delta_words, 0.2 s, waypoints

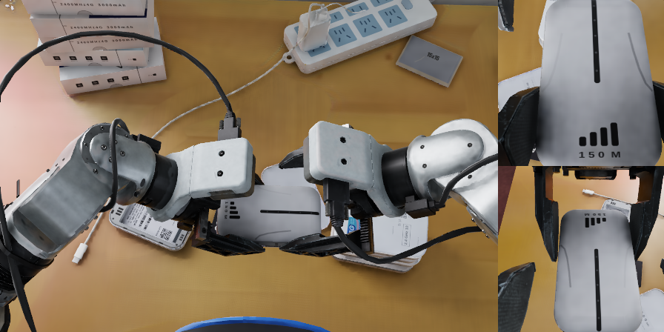R 37 548 216, -81 59 2, 3 1 100, 79. L 4 584 218, 78 63 -6, -5 -3 -100, 64. Camera 739, 0 91 43, 100 0 0

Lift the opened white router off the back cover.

R down 1 away 1 tipaway 0 open 1 L up 1 away 1 tipaway 0 close 15
